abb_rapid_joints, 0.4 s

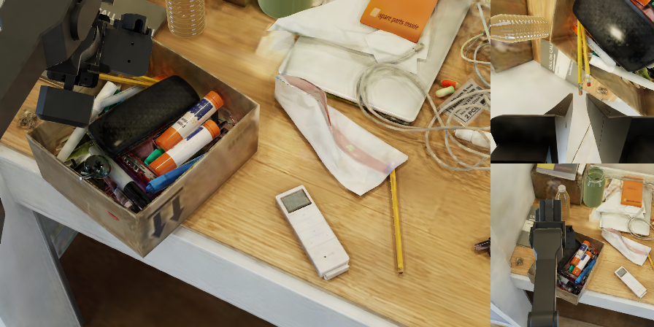R joints 19 120 109 -47 -14 91, 485 215 180, 41 40 -82, -81 -26 -53, 16. Camera 15 -312 932, 48 29 -83, 52 -85 0
MoveAbsJ [19.2,119.9,108.8,-46.8,-14.3,90.9], vmax, fine, tool0;
g_MoveTo 15.9;

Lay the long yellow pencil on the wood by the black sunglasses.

MoveAbsJ [20.3,125.3,110.1,-42.7,-14.0,91.5], vmax, fine, tool0;
g_MoveTo 17.3;
